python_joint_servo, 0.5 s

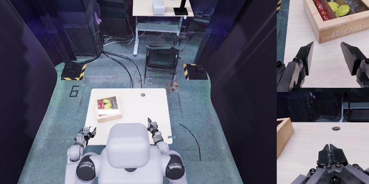R joints -94 73 22 122 9 -11 2, 426 -131 155, 92 27 -28, 28 -96 0, 4. L joints 107 -70 -59 -134 -23 35 19, 346 326 165, 81 -13 -58, -15 -99 2, 45. Camera -131 -29 1415, 55 -1 -84, -1 -100 1
right.servo_j([-1.647, 1.271, 0.380, 2.136, 0.164, -0.194, 0.028])
right.gripper.move(0.004)
left.servo_j([1.867, -1.228, -1.028, -2.335, -0.400, 0.617, 0.338])
left.gripper.move(0.045)

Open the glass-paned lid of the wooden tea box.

right.servo_j([-1.536, 1.258, 0.248, 2.064, 0.149, -0.198, 0.042])
right.gripper.move(0.002)
left.servo_j([1.748, -1.189, -0.882, -2.291, -0.442, 0.652, 0.127])
left.gripper.move(0.044)
